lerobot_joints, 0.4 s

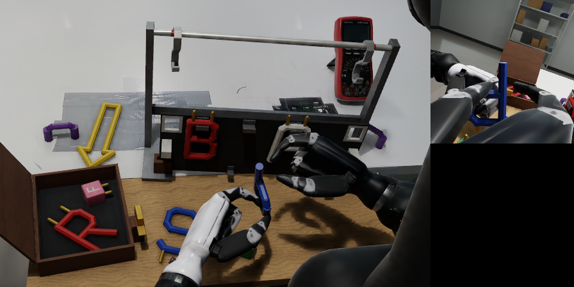R joints -20 -17 12 -11 10 4 26, 374 -15 174, -19 98 3, 94 17 30, 24, tips -6 89 168, -6 138 177, -16 96 119, -34 97 119, -51 98 109. L joints -3 7 -21 -17 16 1 -5, 345 -6 113, 18 -98 -3, 94 16 29, 10, tips -13 100 168, -14 139 175, 1 103 122, 22 107 121, 38 110 118. Camera -115 202 719, 70 -17 -70, -14 -98 10
{"right_j1.pos": -20.4, "right_j2.pos": -16.8, "right_j3.pos": 12.5, "right_j4.pos": -10.9, "right_j5.pos": 10.4, "right_j6.pos": 4.0, "right_j7.pos": 26.1, "right_grip.pos": 25, "right_thumb_x.pos": -5.5, "right_thumb_y.pos": 88.9, "right_thumb_z.pos": 168.3, "right_index_x.pos": -5.8, "right_index_y.pos": 137.5, "right_index_z.pos": 176.7, "right_middle_x.pos": -16.3, "right_middle_y.pos": 96.5, "right_middle_z.pos": 119.1, "right_ring_x.pos": -33.9, "right_ring_y.pos": 97.2, "right_ring_z.pos": 118.7, "right_little_x.pos": -50.7, "right_little_y.pos": 97.6, "right_little_z.pos": 108.6, "left_j1.pos": -3.0, "left_j2.pos": 7.2, "left_j3.pos": -20.7, "left_j4.pos": -17.5, "left_j5.pos": 15.9, "left_j6.pos": 0.6, "left_j7.pos": -4.7, "left_grip.pos": 10, "left_thumb_x.pos": -13.2, "left_thumb_y.pos": 100.0, "left_thumb_z.pos": 167.9, "left_index_x.pos": -14.2, "left_index_y.pos": 138.5, "left_index_z.pos": 175.0, "left_middle_x.pos": 1.1, "left_middle_y.pos": 103.3, "left_middle_z.pos": 121.7, "left_ring_x.pos": 21.8, "left_ring_y.pos": 106.7, "left_ring_z.pos": 120.8, "left_little_x.pos": 37.6, "left_little_y.pos": 109.6, "left_little_z.pos": 117.6}

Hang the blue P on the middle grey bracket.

{"right_j1.pos": -20.7, "right_j2.pos": -16.7, "right_j3.pos": 12.6, "right_j4.pos": -10.7, "right_j5.pos": 10.5, "right_j6.pos": 4.0, "right_j7.pos": 26.1, "right_grip.pos": 30, "right_thumb_x.pos": -5.6, "right_thumb_y.pos": 89.6, "right_thumb_z.pos": 168.0, "right_index_x.pos": -5.8, "right_index_y.pos": 137.5, "right_index_z.pos": 176.7, "right_middle_x.pos": -16.3, "right_middle_y.pos": 96.5, "right_middle_z.pos": 119.1, "right_ring_x.pos": -33.9, "right_ring_y.pos": 97.2, "right_ring_z.pos": 118.7, "right_little_x.pos": -50.7, "right_little_y.pos": 97.6, "right_little_z.pos": 108.6, "left_j1.pos": -2.9, "left_j2.pos": 7.1, "left_j3.pos": -20.5, "left_j4.pos": -17.4, "left_j5.pos": 15.7, "left_j6.pos": 0.4, "left_j7.pos": -4.5, "left_grip.pos": 0, "left_thumb_x.pos": -13.2, "left_thumb_y.pos": 100.0, "left_thumb_z.pos": 167.9, "left_index_x.pos": -14.2, "left_index_y.pos": 138.4, "left_index_z.pos": 174.9, "left_middle_x.pos": 1.1, "left_middle_y.pos": 103.3, "left_middle_z.pos": 121.7, "left_ring_x.pos": 21.8, "left_ring_y.pos": 106.7, "left_ring_z.pos": 120.8, "left_little_x.pos": 37.6, "left_little_y.pos": 109.6, "left_little_z.pos": 117.6}
